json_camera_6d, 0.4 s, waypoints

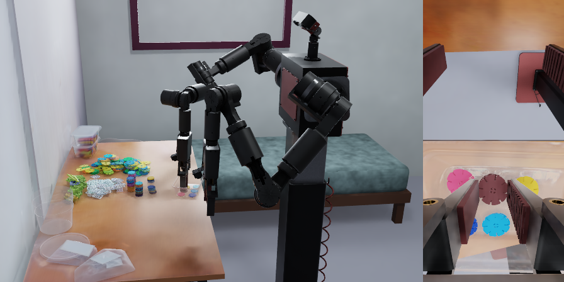R -112 181 1919, -3 94 34, 16 -33 93, 27. L -8 212 1487, -4 93 35, -10 -35 93, 86. Camera 855, 0 -94 -34
{"right": {"position": [-0.112, 0.181, 1.919], "rotation": [-0.987, -0.084, 0.140, 0.160, -0.330, 0.930], "gripper": 0.027}, "left": {"position": [-0.008, 0.212, 1.487], "rotation": [-0.994, 0.001, -0.109, -0.102, -0.355, 0.929], "gripper": 0.086}}

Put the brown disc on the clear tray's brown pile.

{"right": {"position": [-0.112, 0.186, 1.920], "rotation": [-0.987, -0.084, 0.137, 0.157, -0.329, 0.931], "gripper": 0.026}, "left": {"position": [-0.008, 0.212, 1.487], "rotation": [-0.994, 0.002, -0.109, -0.103, -0.355, 0.929], "gripper": 0.086}}
